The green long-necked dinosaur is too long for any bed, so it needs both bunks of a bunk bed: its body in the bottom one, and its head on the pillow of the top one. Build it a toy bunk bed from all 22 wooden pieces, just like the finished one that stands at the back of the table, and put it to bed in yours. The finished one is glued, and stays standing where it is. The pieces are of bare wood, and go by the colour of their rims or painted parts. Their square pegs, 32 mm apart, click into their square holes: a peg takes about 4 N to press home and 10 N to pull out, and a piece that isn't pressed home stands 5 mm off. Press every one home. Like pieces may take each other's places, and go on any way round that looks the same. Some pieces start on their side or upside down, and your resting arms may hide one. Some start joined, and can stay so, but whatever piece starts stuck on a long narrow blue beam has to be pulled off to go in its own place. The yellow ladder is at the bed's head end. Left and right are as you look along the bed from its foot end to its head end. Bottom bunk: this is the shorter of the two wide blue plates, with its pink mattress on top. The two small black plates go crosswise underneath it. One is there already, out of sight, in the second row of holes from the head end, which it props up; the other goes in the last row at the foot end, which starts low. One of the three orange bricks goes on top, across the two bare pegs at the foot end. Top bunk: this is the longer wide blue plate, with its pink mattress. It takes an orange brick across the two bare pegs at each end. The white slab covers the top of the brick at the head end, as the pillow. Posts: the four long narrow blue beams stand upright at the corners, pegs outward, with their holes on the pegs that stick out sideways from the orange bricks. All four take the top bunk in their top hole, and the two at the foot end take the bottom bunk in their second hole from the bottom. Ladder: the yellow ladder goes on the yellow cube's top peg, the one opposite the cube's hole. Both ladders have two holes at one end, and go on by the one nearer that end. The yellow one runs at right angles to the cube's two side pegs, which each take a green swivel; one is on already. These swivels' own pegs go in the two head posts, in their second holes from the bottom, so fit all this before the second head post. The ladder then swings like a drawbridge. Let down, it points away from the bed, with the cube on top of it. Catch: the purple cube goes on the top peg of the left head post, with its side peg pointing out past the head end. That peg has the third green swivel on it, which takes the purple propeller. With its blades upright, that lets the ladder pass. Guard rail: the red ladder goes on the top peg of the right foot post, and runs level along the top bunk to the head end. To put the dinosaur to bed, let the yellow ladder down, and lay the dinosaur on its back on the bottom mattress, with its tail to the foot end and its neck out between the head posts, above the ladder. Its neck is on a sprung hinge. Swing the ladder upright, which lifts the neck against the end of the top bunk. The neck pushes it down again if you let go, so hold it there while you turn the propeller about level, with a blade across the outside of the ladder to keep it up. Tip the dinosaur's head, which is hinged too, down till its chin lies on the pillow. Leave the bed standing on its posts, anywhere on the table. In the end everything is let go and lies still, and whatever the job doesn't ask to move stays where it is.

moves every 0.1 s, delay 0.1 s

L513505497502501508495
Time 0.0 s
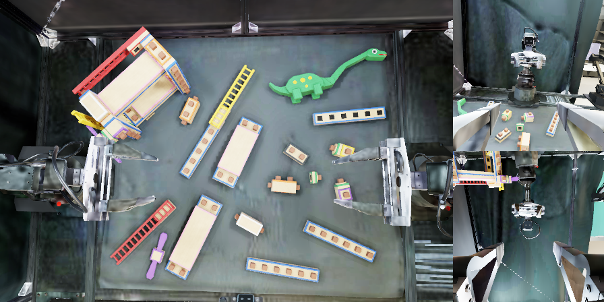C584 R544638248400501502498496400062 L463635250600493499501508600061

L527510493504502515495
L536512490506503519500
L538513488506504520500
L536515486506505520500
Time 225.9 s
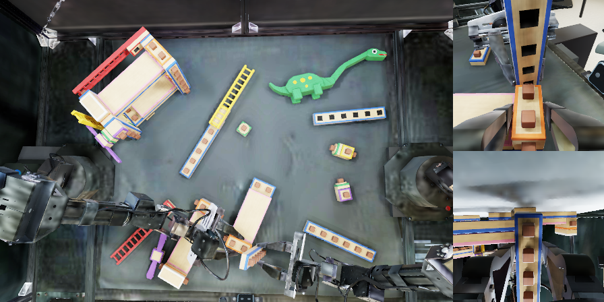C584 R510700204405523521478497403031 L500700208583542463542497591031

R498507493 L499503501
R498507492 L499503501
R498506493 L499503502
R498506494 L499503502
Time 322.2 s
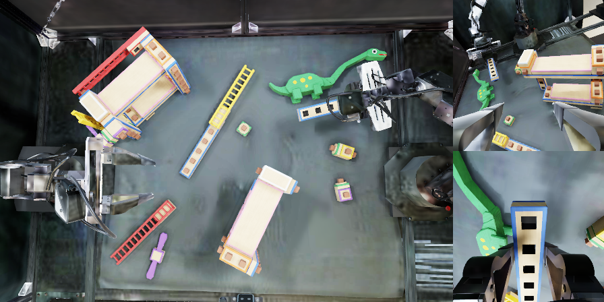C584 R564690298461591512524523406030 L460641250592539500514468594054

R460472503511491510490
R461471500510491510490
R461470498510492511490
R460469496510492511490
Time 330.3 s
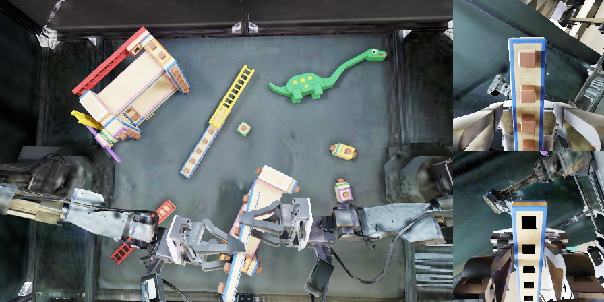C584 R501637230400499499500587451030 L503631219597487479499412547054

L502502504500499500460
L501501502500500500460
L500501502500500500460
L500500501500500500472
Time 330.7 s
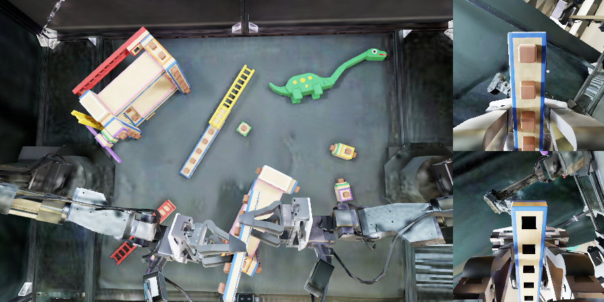C584 R501637230400499499500587451030 L504631220597487479499412547029

L500500501500500500472
L500500501500500500472
hold
hold
hold
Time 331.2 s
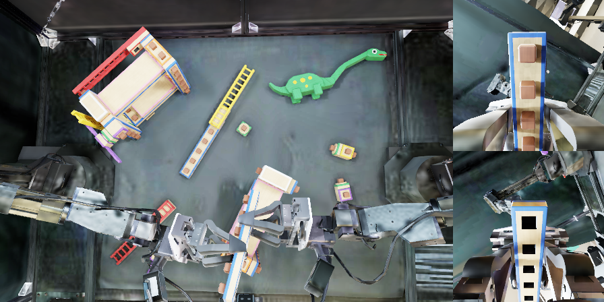C584 R501637230400499499500587451030 L504631220597487479499412547029

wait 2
R500501500500500500524
R500501500500500500524
R500500500500500500520
L499501498
L499501497
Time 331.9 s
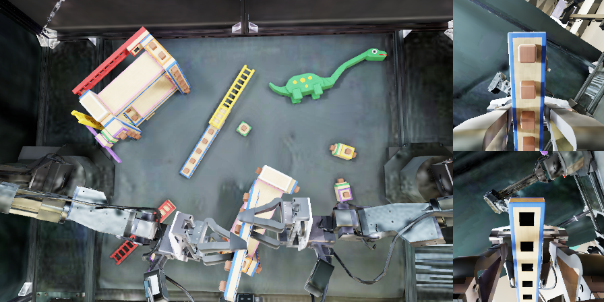C584 R501637230400499499500587451052 L504631221597487479498412547029

L499501497
L499501497
R510499500 L499501498
R518499500
R523499499 L499501498
R516499497
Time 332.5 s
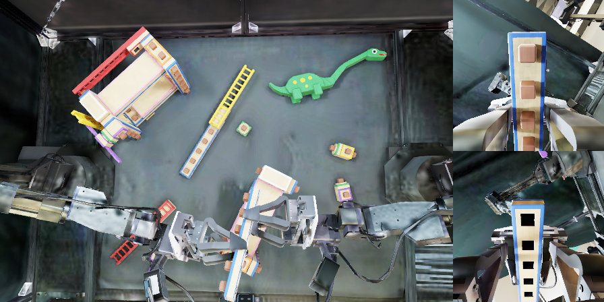C584 R505637231400499499500587450052 L504631221597487479498412547029

R514499497
R513501496
R513500497
R512500496
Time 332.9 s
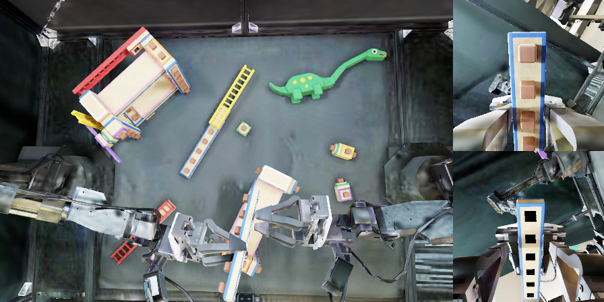C584 R509637231400499499500587450052 L504632220597488479499412547029

R511501497
R511500497
R510500497
R508501497
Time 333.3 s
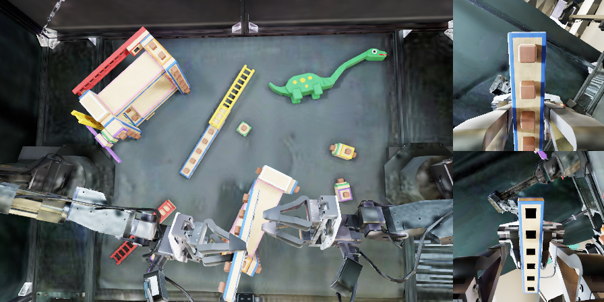C584 R512637231400499499499587450052 L504631220597487479499412547029

R505501497
R503501497
R502502497
R502501497
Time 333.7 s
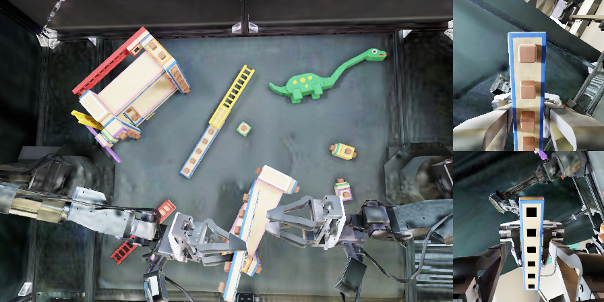C584 R513637231400499499499586450052 L504631220597487479499412547029

R502501497
R501501497
hold
hold
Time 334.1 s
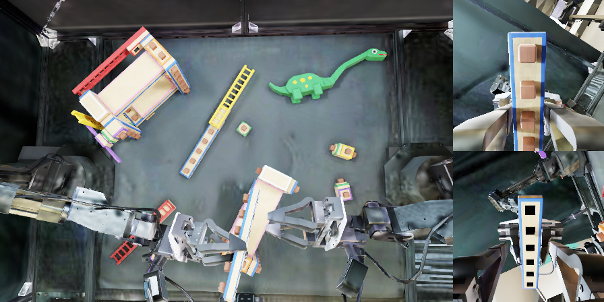C584 R513637230400499499499587450052 L504631220597487479499412547029

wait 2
R509513498497498498500 L496507504494500503490
R519525498494497496500 L493513508488499506490
R519523497494497496500 L492512508487499506490
R516521493488498498500 L490514509485499508490
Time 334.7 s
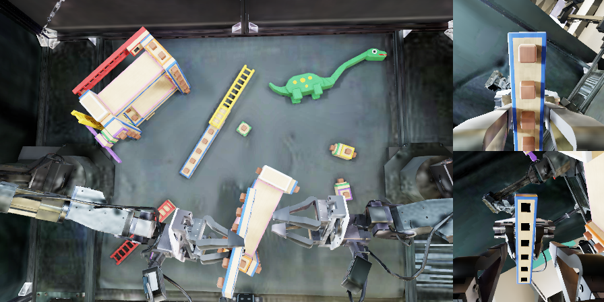C584 R517642230400502497503585447052 L502634221598490480502416554029

R513521490482499499500 L488518511482499509490
R508516487479501500500 L486522511480498510490
R502512487479502501500 L486524511479498511490
R497508487478504502500 L485526510479498511490
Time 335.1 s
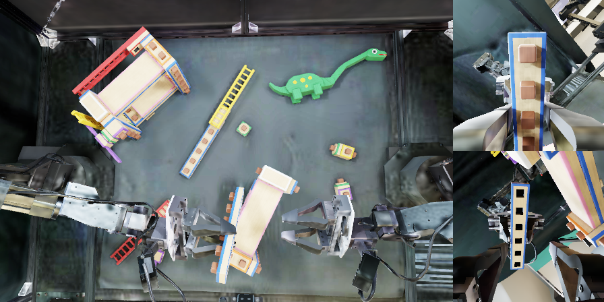C584 R521648225400502496504570428052 L498642225599497484510433573029

R494506487478506502500 L484527508479498511490
R492503486479507503500 L484530505480498511490
R491499486479508505500 L483531503480498511490
R492500486479509505500 L483534500480498511490
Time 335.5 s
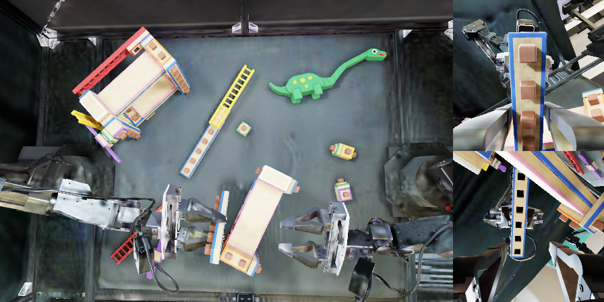C584 R520651221400500504497549413052 L492652227599506487514456588029

R493501485479510506500 L482536498481498511490
R495502485481509506500 L483538491484500511490
R497503486484509505500 L483538485487502510490
R498502488487508504500 L486535484490503509490
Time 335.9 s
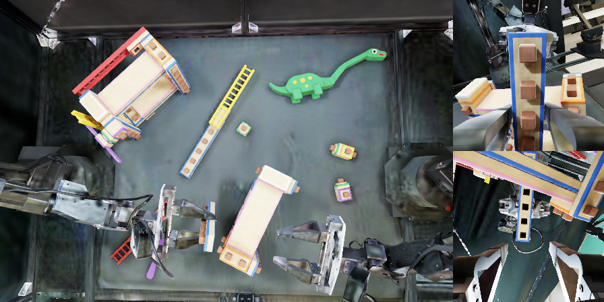C584 R518653216401497516484528406052 L486663224598514485518478596029

R501505487487509505500 L486535484491503508490
R504507486485510505500 L486536483492503508490
R504506487488508505500 L488531485494503507490
R508510484488510505500 L492530486496503506490
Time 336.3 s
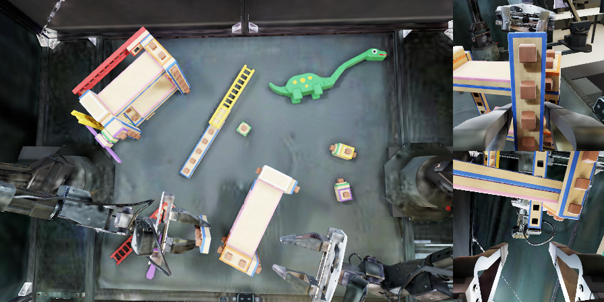C584 R520656212404497527473513405052 L481674218596521480522492597029

R512516483486513506500 L496531488497502505490
R511525479487513503500 L499527492499502503490
R507531479490511499500 L502521494
R503531482491509497500 L503516497
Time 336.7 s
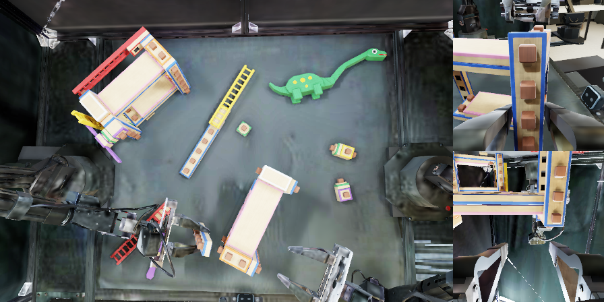C584 R523664207409498540460500408052 L481681215595523478524496597029

R493531485493506494500 L502511498
R484531487495503491500 L502505499
R480530490496501489500 L501502499
R474527496496500490500
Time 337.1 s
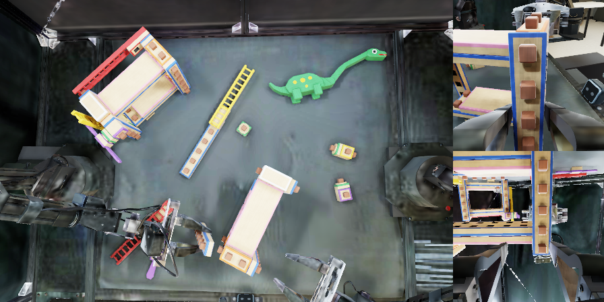C584 R521677200412511546454499411052 L481685215594524477525495597029

R472522500496500492500
R474517502497500495500
R476509505498500497500
R479503506
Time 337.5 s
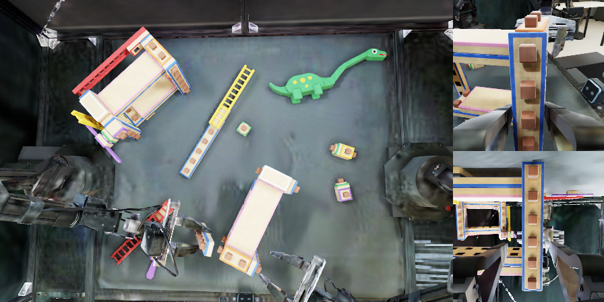C584 R514686201414520546453501412052 L481685214594524477525495597029

R481499507
R484497506
R486496505
R487496504
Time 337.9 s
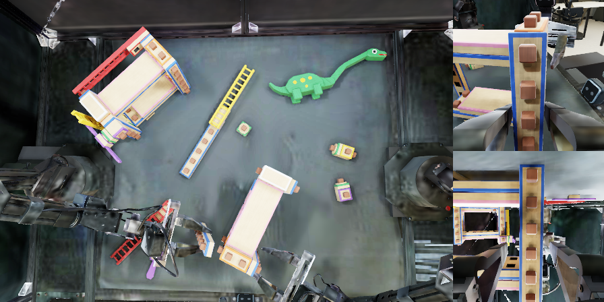C584 R509687203414521546453501412052 L482685214594524477525495597029

R487496504
R487495505
R490495504
R493494502
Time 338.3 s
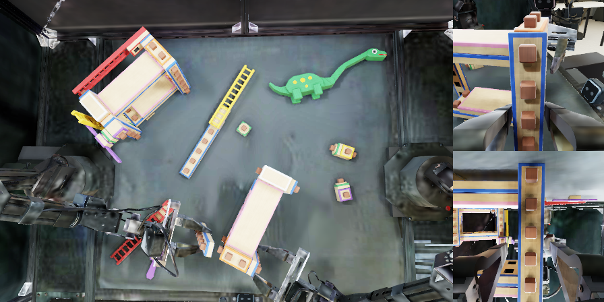C584 R507688204414521546453501412052 L482685214594524477525495597029

R495494500
R495493500
R495493500
R495493500
R496494500
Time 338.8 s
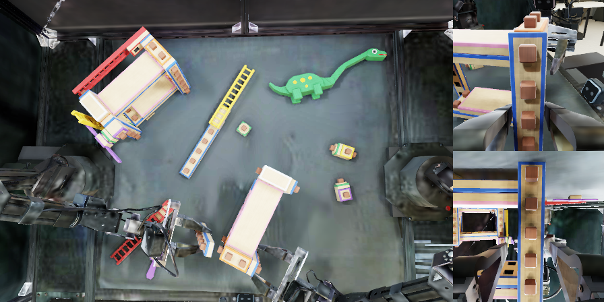C584 R506688204414521546453501412052 L482685214594524477525495597029

R497495501500500501460
R498496500500500501460
R499497500500500501461
R500497500499500501470
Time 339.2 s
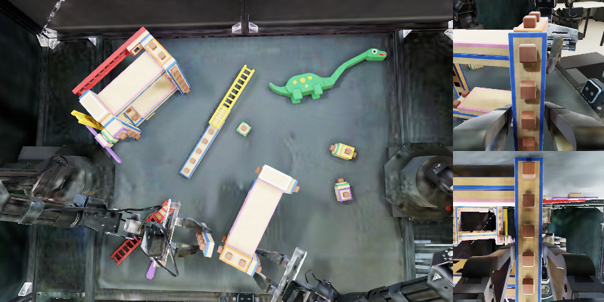C584 R506687204413520546454501411031 L482685214594524477525495597029

R500497500500500501470
R500497500500500500470
R500497500
hold
hold
R500498500
R500501500
R500502500
R500503500
R500502500
R500502500
R500502500
R500502500
R500502500
hold
hold
hold
R500502500
R500502500
R500502500
hold
R500502500
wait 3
L502500499
L504500499
L505501500
L505501500
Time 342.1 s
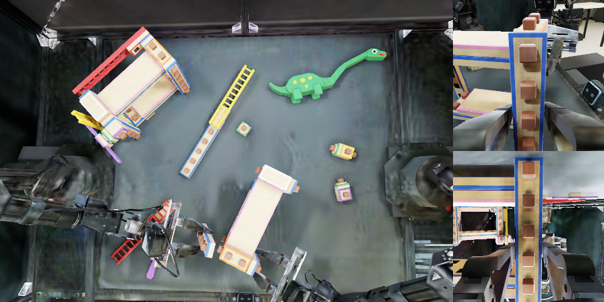C584 R505687204413520546453500412031 L483685214594524477525495597029

L504501500
L502501500
hold
hold
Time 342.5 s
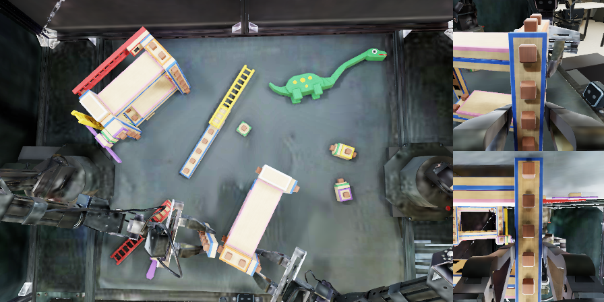C584 R505687204413520546453500412031 L484685214594524477525495597029

hold
L501502499500499501490
L502503497
L502502497
L500501497
L499500497
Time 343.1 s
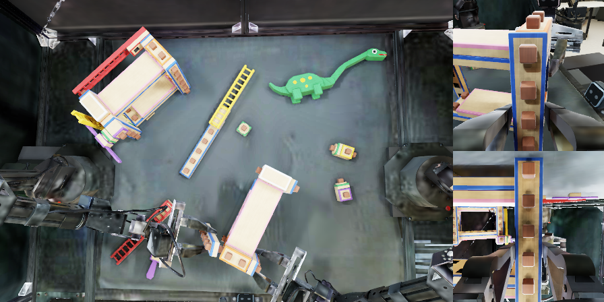C584 R505687204413520546453500412031 L485685214594525478524496597029

L499500498
L499500497
hold
L500500498
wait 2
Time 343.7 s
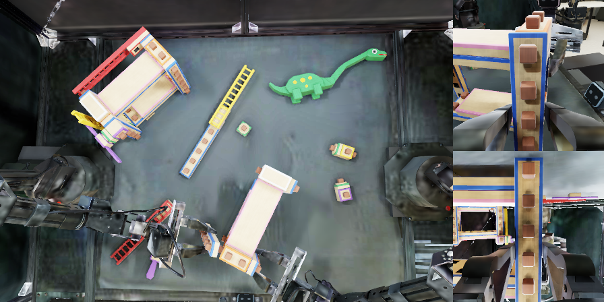C584 R505687204413520546453500412031 L485685214594525478524496597029

L500500498
L501500498
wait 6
L500500501
L499500501
L500501504
L502502507
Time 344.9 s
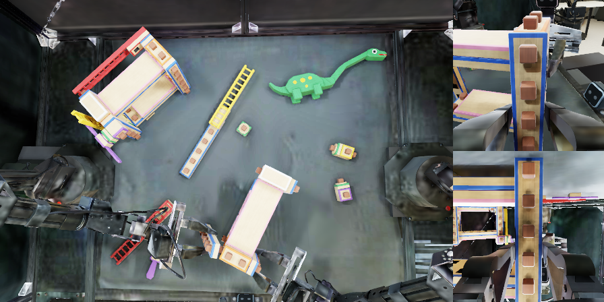C584 R505687204413520546453500412031 L485685213594525478524495597029

L502502507
L501505507
L501506507
L501507508
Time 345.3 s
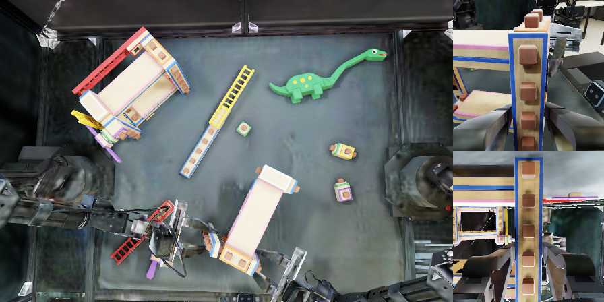C584 R505687204413520546453500412031 L486686214594524477525495597029

L500508508
L500508509
L500508510499497501490
L499508510499497502490
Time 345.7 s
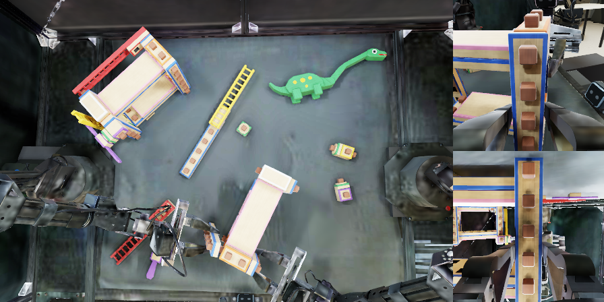C584 R505687204413520546453500412031 L486686214594522476526494596029

L498508510500497503490
L498507509500497503490
L498507509500497503490
L499507510499497502490
L499507509500497502490
L498507509500497503490
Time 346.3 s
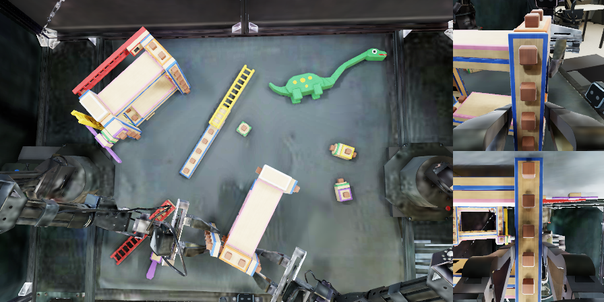C584 R505687204413520546453500412031 L486686214594522476526495596029

L498506509500498503490
L498507509500498503490
L499507509500497502490
L499507509500497502490
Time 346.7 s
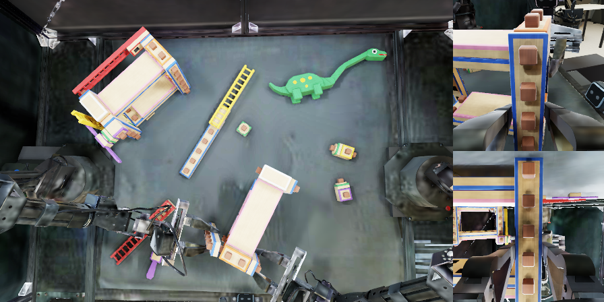C584 R505687204413520546453500412031 L486686214594522476526495596029

L498507509500497502490
L499506508500499502490
L500506507499500502490
L501505506499502501490
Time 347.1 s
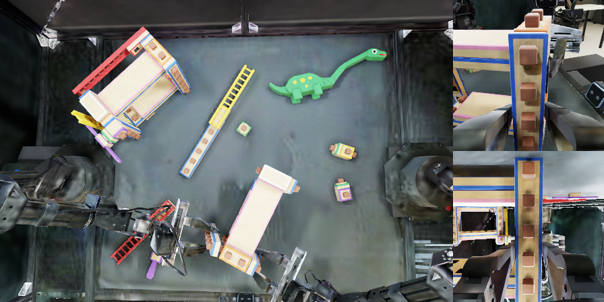C584 R505687204413520546453500412031 L486686214594522475526495596029

L502504506498503500490
L502504505498504499490
L502503505498504498490
L502503504498504497490
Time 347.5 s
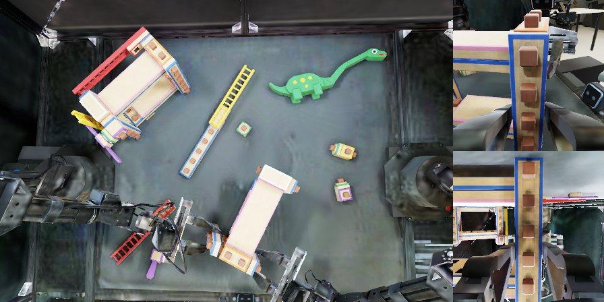C584 R505687204413520546453500412031 L487687214593519469532496595029

L503501503497504497490
L503501502496504497490
L503500501496504496490
L504500500496502496490
